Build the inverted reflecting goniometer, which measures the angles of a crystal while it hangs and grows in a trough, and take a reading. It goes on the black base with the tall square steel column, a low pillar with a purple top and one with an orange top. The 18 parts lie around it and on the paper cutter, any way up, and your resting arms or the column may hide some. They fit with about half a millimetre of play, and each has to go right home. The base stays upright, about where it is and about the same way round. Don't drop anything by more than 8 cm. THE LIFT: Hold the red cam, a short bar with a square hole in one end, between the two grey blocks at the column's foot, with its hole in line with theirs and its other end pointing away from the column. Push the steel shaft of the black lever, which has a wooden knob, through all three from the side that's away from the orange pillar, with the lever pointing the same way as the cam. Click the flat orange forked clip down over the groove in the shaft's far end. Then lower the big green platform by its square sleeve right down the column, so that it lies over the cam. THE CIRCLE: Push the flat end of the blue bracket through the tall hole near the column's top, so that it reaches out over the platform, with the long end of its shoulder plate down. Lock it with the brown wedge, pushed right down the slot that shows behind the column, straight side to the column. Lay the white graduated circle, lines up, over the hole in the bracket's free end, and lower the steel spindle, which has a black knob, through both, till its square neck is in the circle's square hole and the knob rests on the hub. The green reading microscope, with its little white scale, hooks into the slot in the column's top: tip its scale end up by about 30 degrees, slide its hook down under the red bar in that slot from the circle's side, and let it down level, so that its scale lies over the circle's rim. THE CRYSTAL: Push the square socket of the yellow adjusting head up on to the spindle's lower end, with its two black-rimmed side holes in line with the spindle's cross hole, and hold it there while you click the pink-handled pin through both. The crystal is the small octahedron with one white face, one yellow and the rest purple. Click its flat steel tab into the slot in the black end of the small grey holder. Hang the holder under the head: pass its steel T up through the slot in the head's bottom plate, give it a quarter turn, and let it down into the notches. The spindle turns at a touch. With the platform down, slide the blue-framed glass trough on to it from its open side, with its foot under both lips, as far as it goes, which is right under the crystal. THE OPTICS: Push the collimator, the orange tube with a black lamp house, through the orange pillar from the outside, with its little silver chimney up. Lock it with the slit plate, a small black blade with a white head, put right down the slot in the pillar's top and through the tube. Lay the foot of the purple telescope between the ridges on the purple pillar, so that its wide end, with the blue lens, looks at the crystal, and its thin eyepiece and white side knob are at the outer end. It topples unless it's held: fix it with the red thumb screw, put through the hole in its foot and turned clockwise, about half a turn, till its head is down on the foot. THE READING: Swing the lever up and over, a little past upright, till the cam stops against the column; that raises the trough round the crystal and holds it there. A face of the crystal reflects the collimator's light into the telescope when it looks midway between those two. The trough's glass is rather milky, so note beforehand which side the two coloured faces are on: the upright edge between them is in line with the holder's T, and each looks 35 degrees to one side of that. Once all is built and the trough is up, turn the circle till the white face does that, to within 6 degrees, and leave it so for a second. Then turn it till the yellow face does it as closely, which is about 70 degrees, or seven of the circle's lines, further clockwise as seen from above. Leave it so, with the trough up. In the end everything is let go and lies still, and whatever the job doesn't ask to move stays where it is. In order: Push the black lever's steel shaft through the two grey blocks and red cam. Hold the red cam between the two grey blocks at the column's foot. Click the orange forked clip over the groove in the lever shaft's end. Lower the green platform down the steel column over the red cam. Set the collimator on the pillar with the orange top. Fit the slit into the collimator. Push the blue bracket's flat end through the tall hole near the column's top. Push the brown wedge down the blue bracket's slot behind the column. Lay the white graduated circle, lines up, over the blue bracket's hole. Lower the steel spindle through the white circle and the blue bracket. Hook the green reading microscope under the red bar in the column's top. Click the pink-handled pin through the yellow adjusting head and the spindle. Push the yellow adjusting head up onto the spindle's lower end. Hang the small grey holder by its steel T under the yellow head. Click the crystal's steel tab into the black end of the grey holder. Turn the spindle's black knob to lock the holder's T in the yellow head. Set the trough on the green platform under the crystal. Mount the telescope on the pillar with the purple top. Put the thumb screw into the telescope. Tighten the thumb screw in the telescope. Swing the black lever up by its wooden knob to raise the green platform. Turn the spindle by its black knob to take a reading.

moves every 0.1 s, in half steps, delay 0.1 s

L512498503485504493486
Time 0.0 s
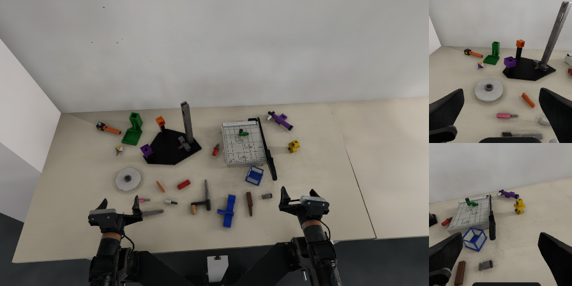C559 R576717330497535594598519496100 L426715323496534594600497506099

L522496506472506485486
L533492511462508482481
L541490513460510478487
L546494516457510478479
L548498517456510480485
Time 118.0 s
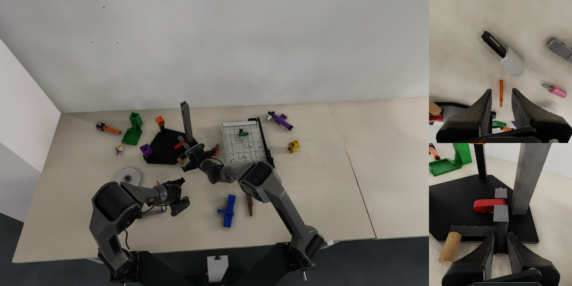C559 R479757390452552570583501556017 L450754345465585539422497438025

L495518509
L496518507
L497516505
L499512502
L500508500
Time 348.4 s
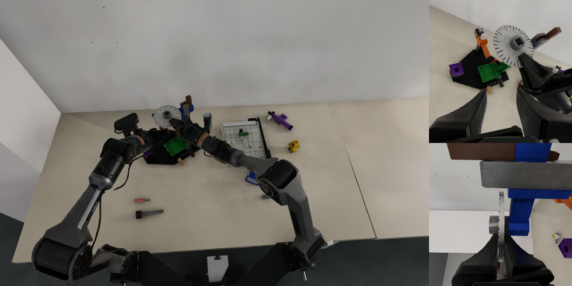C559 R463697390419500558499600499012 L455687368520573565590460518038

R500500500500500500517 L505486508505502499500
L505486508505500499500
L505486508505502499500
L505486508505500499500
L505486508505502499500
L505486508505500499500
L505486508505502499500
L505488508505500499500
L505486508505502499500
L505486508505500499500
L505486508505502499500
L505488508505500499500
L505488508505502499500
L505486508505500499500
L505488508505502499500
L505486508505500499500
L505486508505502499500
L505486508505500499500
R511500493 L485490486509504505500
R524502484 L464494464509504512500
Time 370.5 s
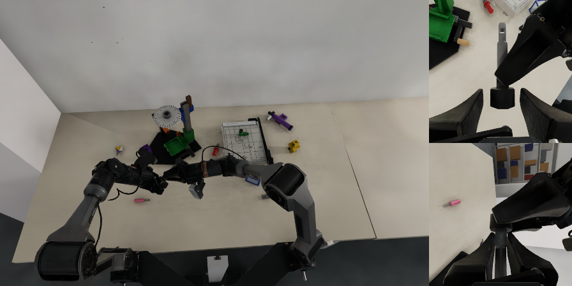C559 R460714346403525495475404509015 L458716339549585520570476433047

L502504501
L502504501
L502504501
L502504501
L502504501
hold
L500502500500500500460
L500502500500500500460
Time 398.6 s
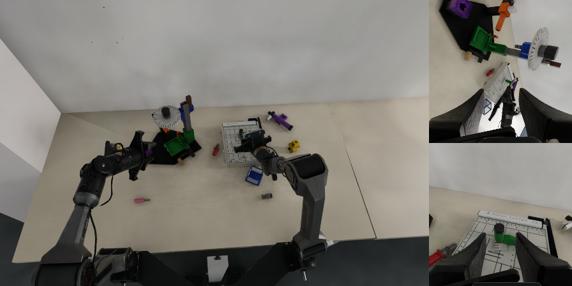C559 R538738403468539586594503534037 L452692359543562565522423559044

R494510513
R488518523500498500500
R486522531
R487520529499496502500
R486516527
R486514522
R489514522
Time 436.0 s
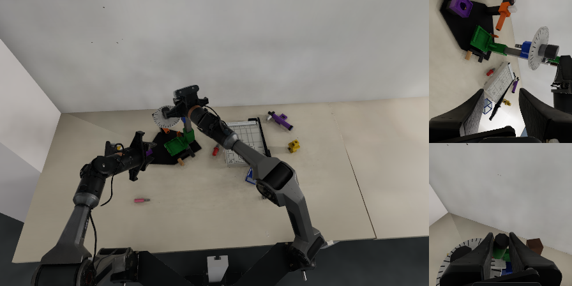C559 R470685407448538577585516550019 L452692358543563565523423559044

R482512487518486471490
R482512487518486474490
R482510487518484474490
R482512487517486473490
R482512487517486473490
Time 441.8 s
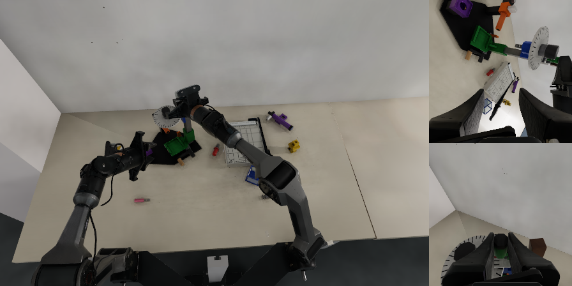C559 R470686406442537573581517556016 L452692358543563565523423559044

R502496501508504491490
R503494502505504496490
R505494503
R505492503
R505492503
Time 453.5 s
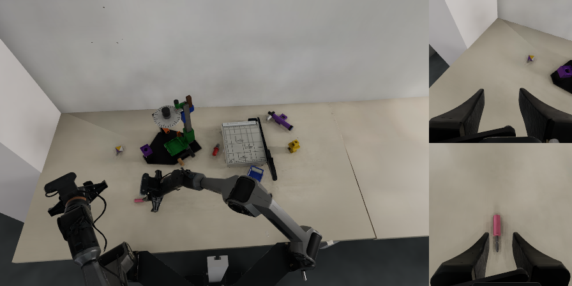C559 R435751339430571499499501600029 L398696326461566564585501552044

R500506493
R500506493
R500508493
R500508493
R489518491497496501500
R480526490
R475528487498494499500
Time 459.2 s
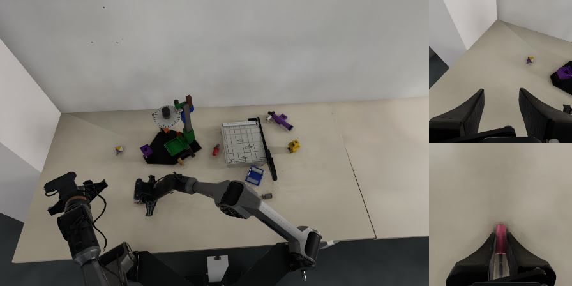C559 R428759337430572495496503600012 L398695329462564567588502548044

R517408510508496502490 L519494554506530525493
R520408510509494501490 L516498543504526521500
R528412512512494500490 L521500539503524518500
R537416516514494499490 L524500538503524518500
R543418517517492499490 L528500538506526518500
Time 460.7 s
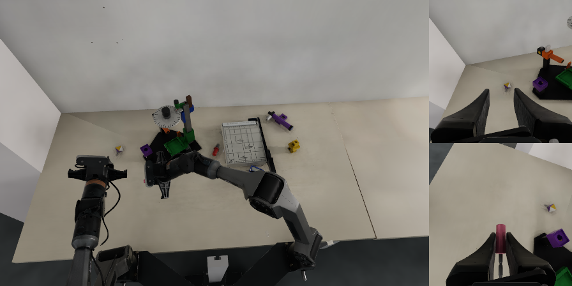C559 R447718343429571506484476596012 L413691350481544588596528507030

R555446503518492497490 L542502519507522511494
R566438503521492496490 L551500524508526514500
R547450503515494498490 L537502516505518510500
R550452502515494498490 L539502512505520510500
R559452499518494497490 L548502513505522510500
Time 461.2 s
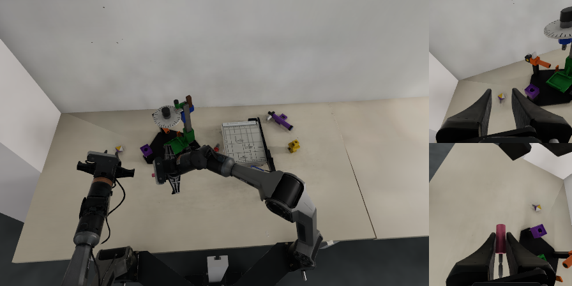C559 R456708344430570510480467592012 L420690354490538592594535496025

R572446497522492495490 L558502516507526511500
R552458499516494496490 L542504512505518510500
R555460498516494496490 L544504508505520510500
R563462496518494494490 L551502508507522511500
R579454494522494495490 L560502509508526510500
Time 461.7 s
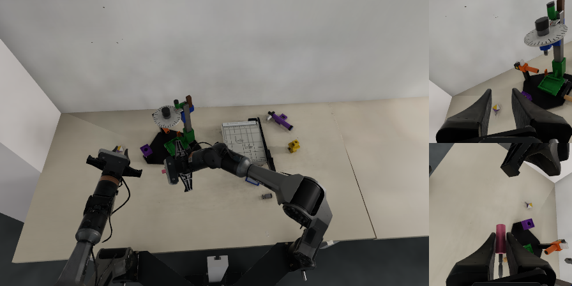C559 R468700344431571515475457587012 L429690357502533594589542483025

R556464497516496496490 L544502505506518506500
R557468495516496496490 L546502502507518504500
R566470491518496494490 L554502500508522507500
R582466489523494493490 L564504499509526508500
R560472494518496494490 L546504498507518504500
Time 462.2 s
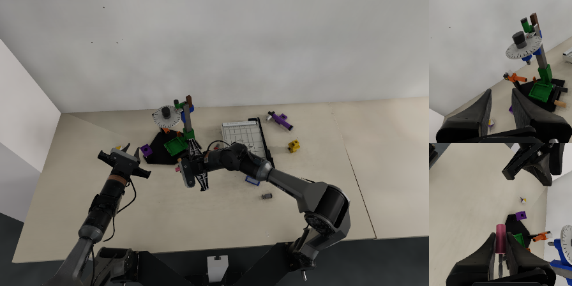C559 R481692342432570521471448580012 L439689359515527595584548473025

R561476492518496494490 L547504496507520504500
R570478489519496493490 L555504494509524505500
R585476484522496490490 L566502491510528506500
R563480489518496494490 L550504491506520506500
R563484489519496493490 L551502489507520504500
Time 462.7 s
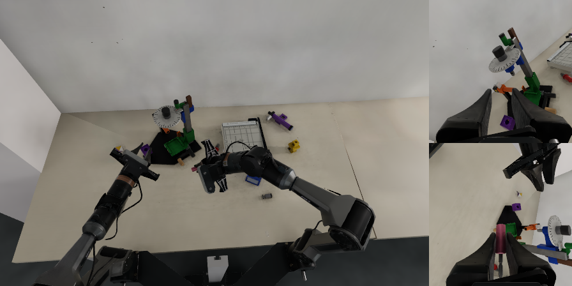C559 R494687340433569528467439572012 L450689359528523593577552464025

R572488485520496491490 L556504485509524505500
R586488482522496490490 L566504484510528503500
R561490488517498492490 L549504485505520503500
R534494495509500496490 L557504479508524502500
R514498499 L570504473510530503500
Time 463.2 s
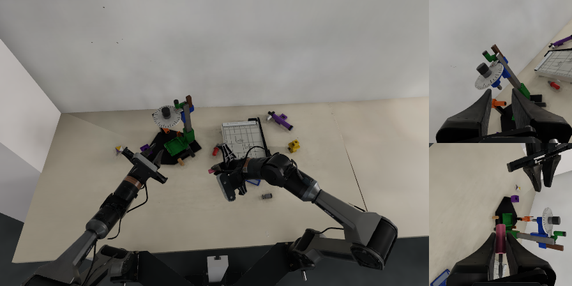C559 R506684337435568534462433564012 L459689357540518590570556457025

R509500501 L563504473510528503500
R506498501 L567502466511530505500
R504498500 L574502459512532503500
R504498500 L564504464510528503500
R506498501 L565502458511530502500
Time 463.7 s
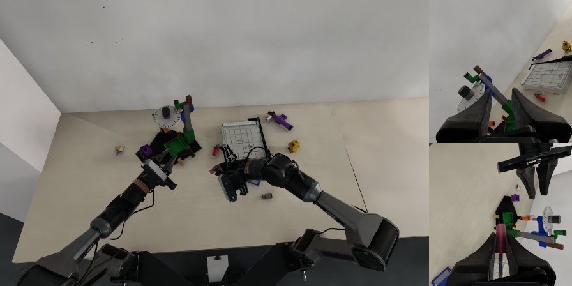C559 R506685337436569534462433564012 L472688352556512582561561449025

R504496500 L568502450511534502500
R504496500 L559504454511530502500
R504496500 L559504449511530502500
R504496500 L558504446510530499500
R504496500 L554504446510530499500
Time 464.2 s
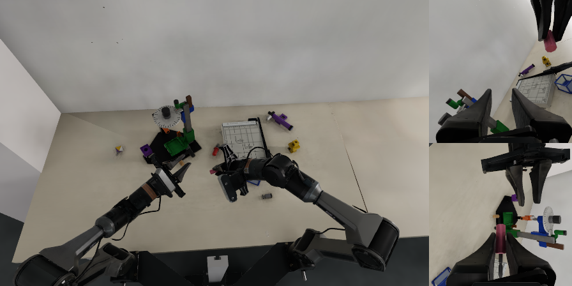C559 R506685337436569534462433564012 L485687343572505569549566443025

R504496500 L536504461504520500500
R503496502 L529506464504518500500
L526508464503516499500
L526506464503516499500
L524506468502514501500
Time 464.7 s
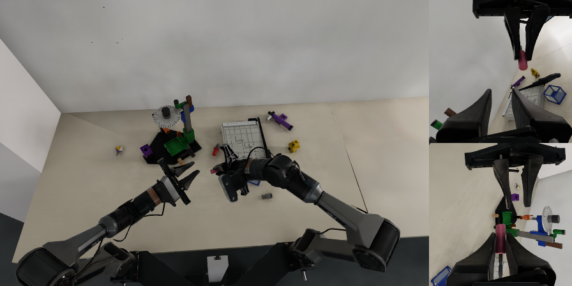C559 R507684337436569534462433563012 L491687337580501560543568440025

L519506472502512501500
L517508475502512501500
L515508476502512501500
L516508474502512501500
L516508474502510501500
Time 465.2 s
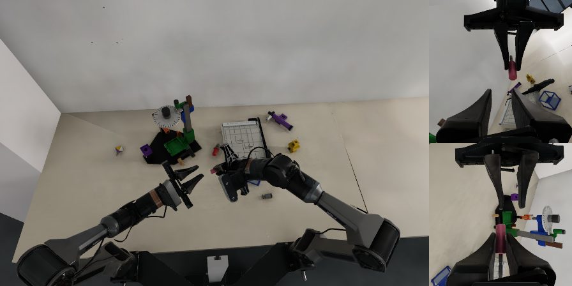C559 R507684337436569534462433564012 L494686334584499555540569440025

L511508481499508502500
L507510485
L503508490
L503508490
L503508490
L503508490
L502508492
L502508492
L502508492
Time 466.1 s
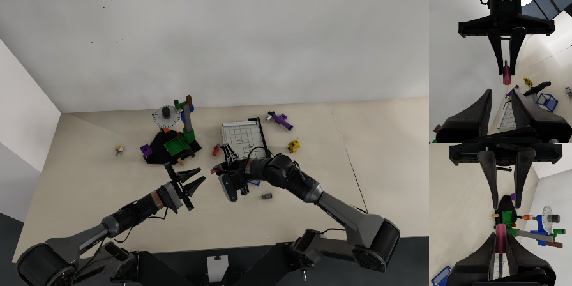C559 R507684337436569535462433564012 L495686332585499552538570439025

L501508494
L501508494
L501508494
L501508494
L501508494
L501506494
L501506494
L501506494
L500506496
L500506496
L516508500488504500500
L527508505482506499500
L533506508478508498500
L522504506484506500500
L519504507490504501500
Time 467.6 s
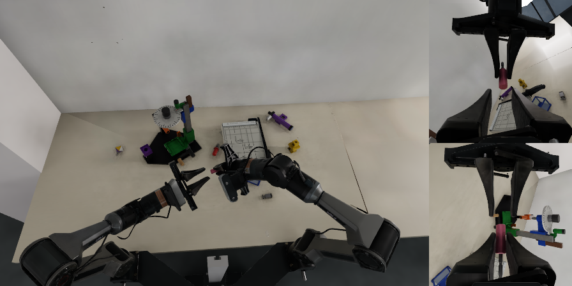C559 R507684337436569535462433564012 L499687333587502550537564433025

L518504504
L519504507
L518502509
L517502510
L516500512
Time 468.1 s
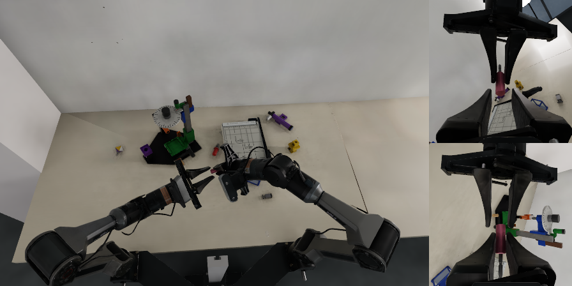C559 R507684337436568535462433564012 L503687334588504548535562430025

L511500509
L506500506
L503502502
hold
hold
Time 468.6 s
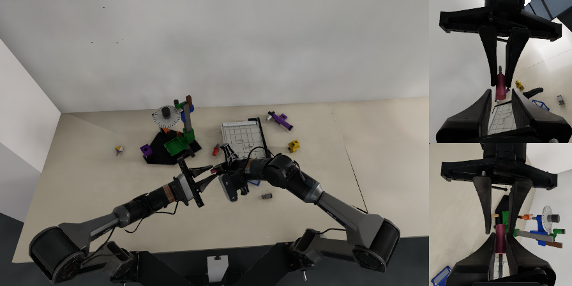C559 R507684337436568535462433564012 L504687335588504548535562430025

L501500503500498500475
L501502503500498500475
L500502500500500500488
L500502500499500502488
L500502500499500502488
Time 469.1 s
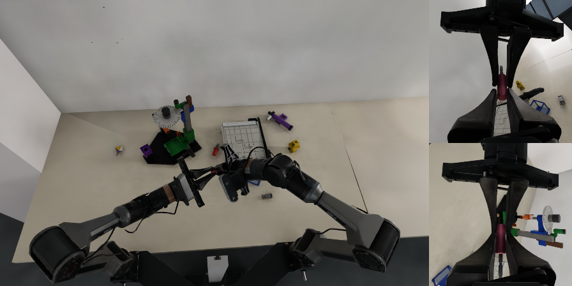C559 R507685337436569534462433564012 L504687335587504548536562431012

hold
R498500499500500500514
R500500500500500500511
R498500499500500500508
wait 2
L501496498
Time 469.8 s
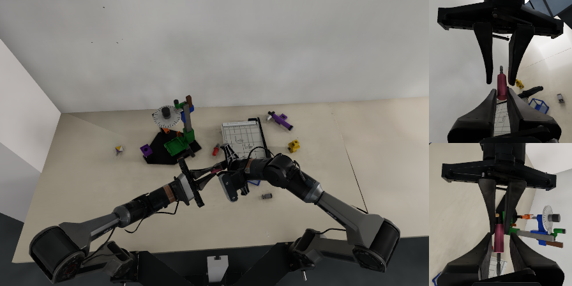C559 R507684337436569534462433564022 L504688335587505549535562430012

R510488495
R523478488
R532470482
R536470480
R525482485
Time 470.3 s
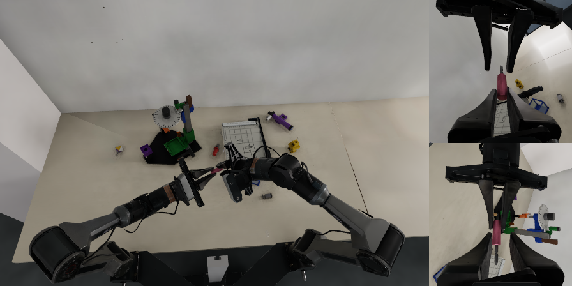C559 R510680336435568535463432563022 L504688335587505548535562430012

R513494489
R506504494
R505506496
R502506497
R502506497
R502506497
R502506497
R502506497
R502504497
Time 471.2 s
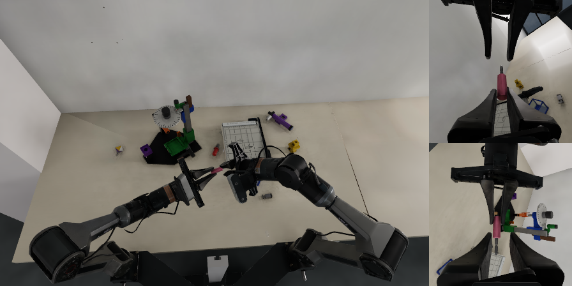C559 R512678334436568535463432563022 L505688335587505548535562430012

R502504497
hold
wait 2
R512476512504506505500
R523448523510512511500
R523426542516522519506
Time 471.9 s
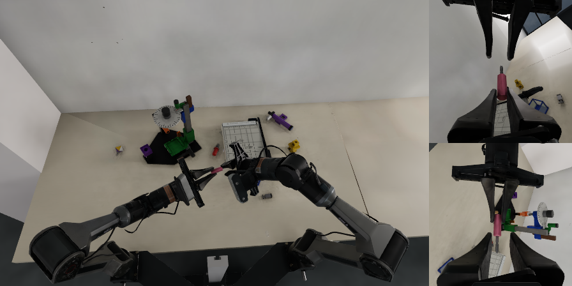C559 R514676336436567538465431563022 L505688335587505548535562430012

R519418558519526526506
R520420575523532528507
R524422585525536529505
R529438588523536523508
R533452588519536519506
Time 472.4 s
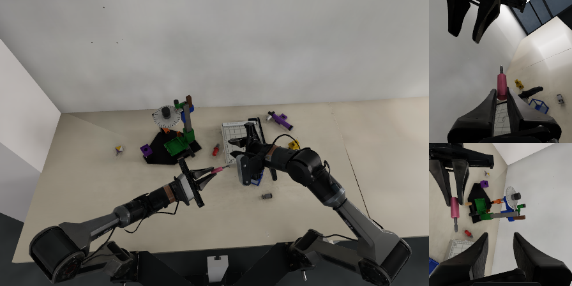C559 R519661349436549559491419557034 L504688335587505548535562430012

R530468577515530514500
R529488579511528509500
R532504583509528505500
R536514587507530504500
R540522588507530504509
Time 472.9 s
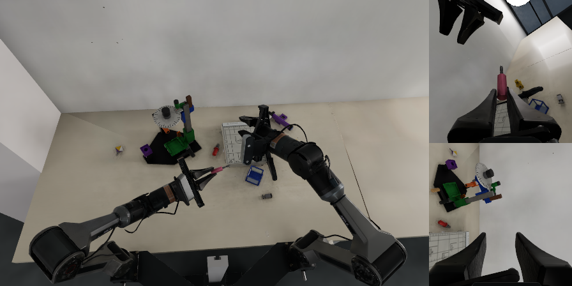C559 R527657364447539576507414550037 L504688335587505548535562430012

R544530585505530503509
R545534584504528500505
R530528558502518501500
R531530556504518500505
R538532561504518500505
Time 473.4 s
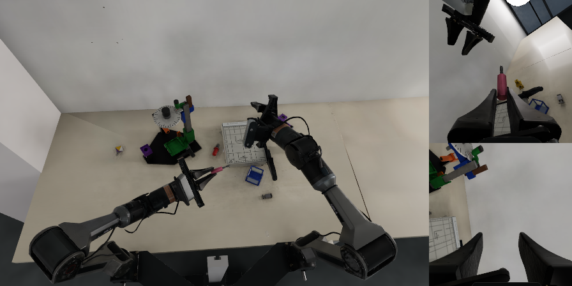C559 R536661377461536585516412545048 L504688335587505548535562430012

R548536571506522501500
R533530553502516501500
R535530550503514502506
R543534552503516502506
R554540561506518501500
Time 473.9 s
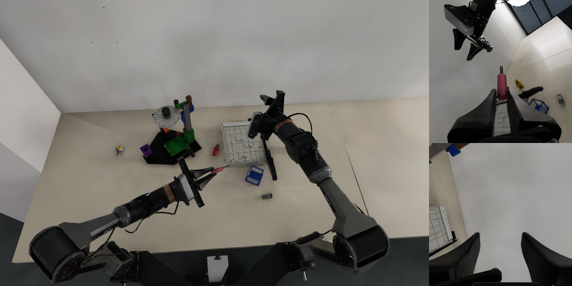C559 R545665387472532590522411539056 L504688335587505548535562430012

R536534545503512502500
R537536543503510502500
R545540546503512502500
R557548553503514502500
R540540538502508501500
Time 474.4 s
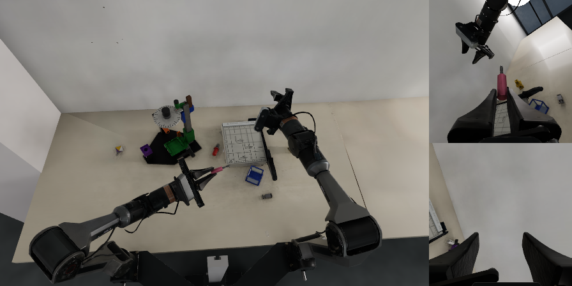C559 R555671396482529594527410533056 L504688335587505548535562430012

R540542534502512501500
R526530523501502503500
R539538528501502505500
R549548535500502507500
R536542529499500506500
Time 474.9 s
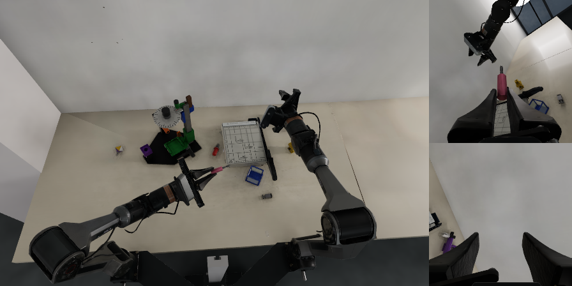C559 R563676401488527595530409530056 L504688335587505548535562430012

R535554524496500507500
R540560522497500510500
R551568524495502511500
R535554516497500510500
R532558510495498509500
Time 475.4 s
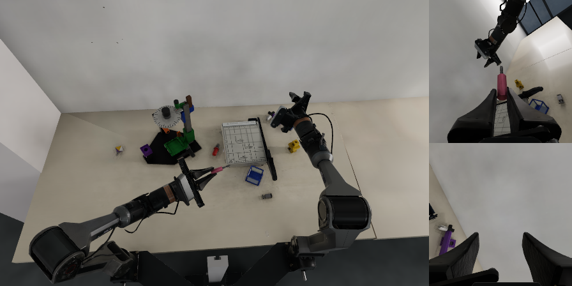C559 R575686406490528596535411530056 L504688335587505548535562430012

R537564508494498513500
R546576509492498516500
R530562504493498512500
R527564498491496515500
R530570493490494520500
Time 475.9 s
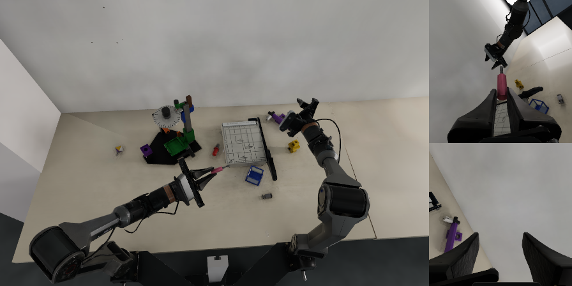C559 R584696407489529595542415531056 L504688335587505548535562430012

R540582489488494523500
R523566488490494517500
R520566482489494522500
R521570477489494526500
R527580472486494531500
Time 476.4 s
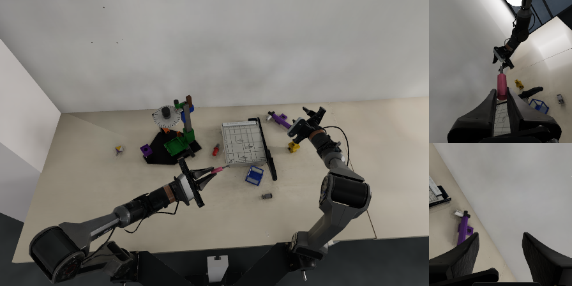C559 R591706405484532593550421536056 L504688335587505548535562430012

R524586465483494536500
R519586460481494540500
R508566467485496533500
R505566468485496536500
R504568467484498542500
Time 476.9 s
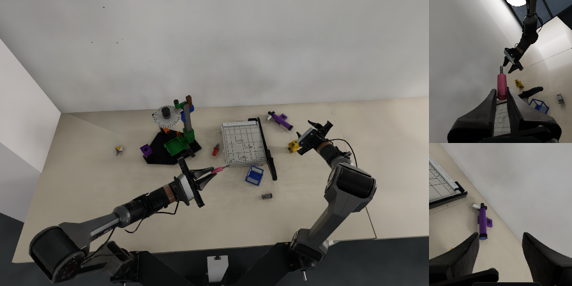C559 R598721399475537590566438543056 L504688335587505548535562430012

R505576465481500547500
R502578466479504550500
R501574468480504551500
R498570468482506550500
R494548475487502537500
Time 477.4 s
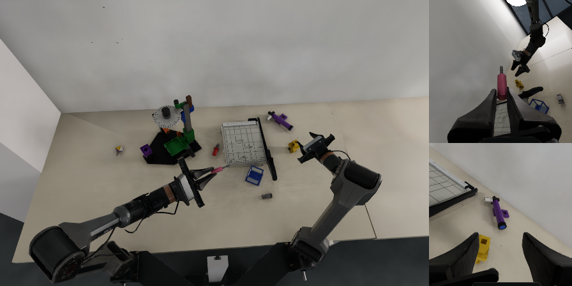C559 R601735394468538587583467546056 L504688335587505548535562430012

R491542476489502533500
R490540478490502532500
R491540476490504532500
R491532480492502525500
R490526482493502524500
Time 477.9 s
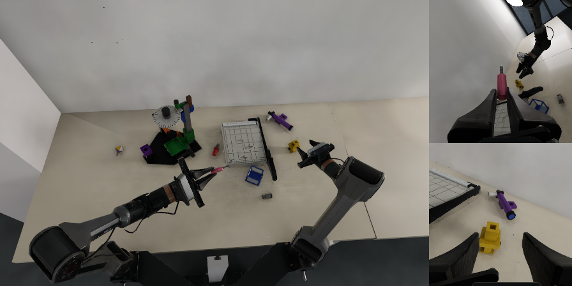C559 R601741390465537586589484543056 L504688335587505548535562430012

R489524484494500522500
R490524482494500522500
R488526481492500521500
R488524481492500521500
R488524481494500522500
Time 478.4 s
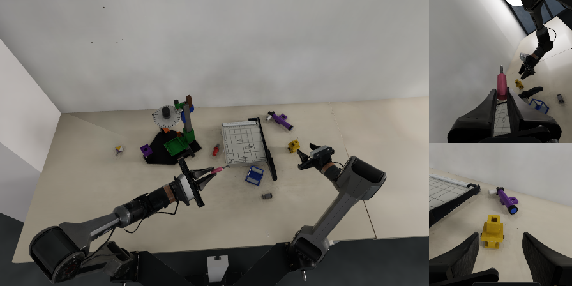C559 R602744389463536586591494541056 L504688335587505548535562430012

R489520484494500517500
R487514487497500512500
R486510489497498510500
R485508491498498508500
R485510491498498508500
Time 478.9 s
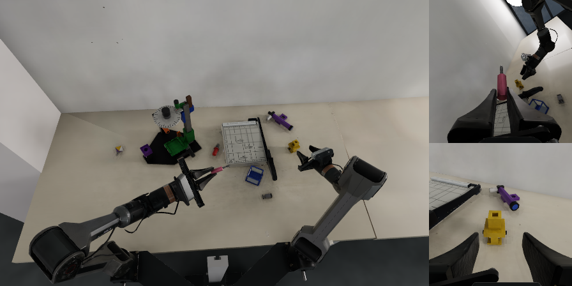C559 R602746388462535586591500540056 L504688335587505548535562430012

R486510492498498508500
R485510491499496506500
R486508492499498506500
R486508492499498506500
R486508492498498508500
R486508492498498508500
R486508492499498506500
R486508492499498506500
R486508492499498506500
R479520504497498505500
R476528513497498505500
R474532519497500505500
R479528520
R483522520
R487520518
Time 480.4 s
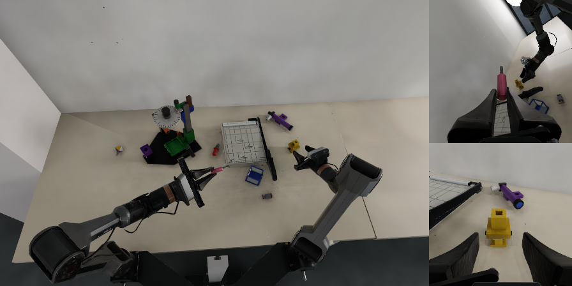C559 R598750391462535585591502540056 L504688335587505548535562430012

R488518516
R487518513
R487518513
R486518515
R488516512
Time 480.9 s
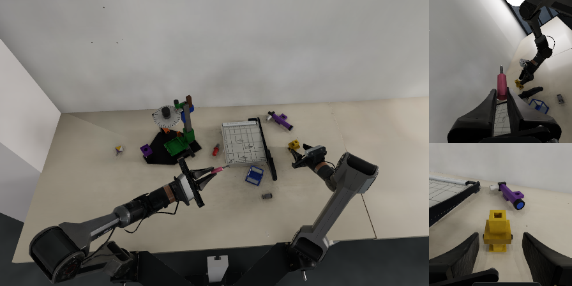C559 R597752394462535586592502540056 L504688335587505548535562430012

R490512505
R492510502
R493510500
R494510499
R494510499
R494510499
R493510500
R493510500
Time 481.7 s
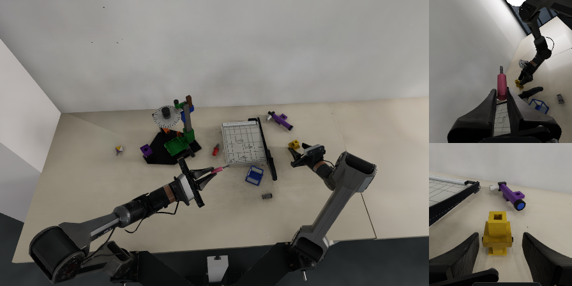C559 R597752395462536585592502540056 L504688335587505548535562430012

R494508499
R496506500
R496506500
R496506500
R496506500
R496506500
R496504500
hold
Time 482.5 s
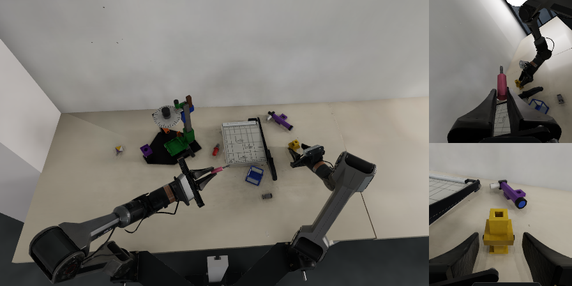C559 R597754395462536585592502540056 L504688335587505548535562430012

hold
hold
R497500501502500501460
R498500499502500501460
R498498499502500501460
R498498499502500501464
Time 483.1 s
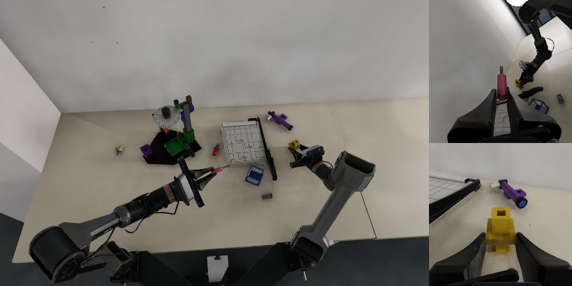C559 R596754395462536585592502540037 L504688335587505548535562430012

R498498499500500500464
R498498499499500502464
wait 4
R498476499 L486484492
R498454499 L471466482
R486440519502500497490 L461468499499496502490
R468436537501500494490 L456482522496490507490
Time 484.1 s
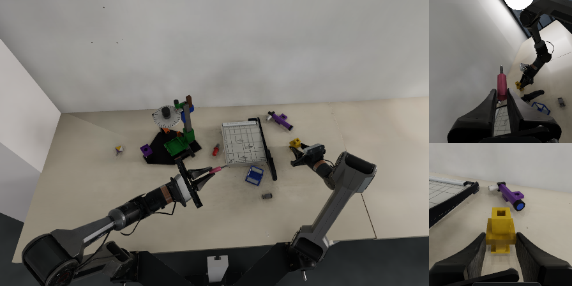C559 R597750396463536586592502539037 L502683333588502548536563431012

R462448543501498494490 L463492534495488509490
R461452553504502493490 L460496551497484510490
R458454561504504493490 L455502566497480510490
R456456565504504493490 L451504578498478511490
R469464547505504496490 L465508558497484510490
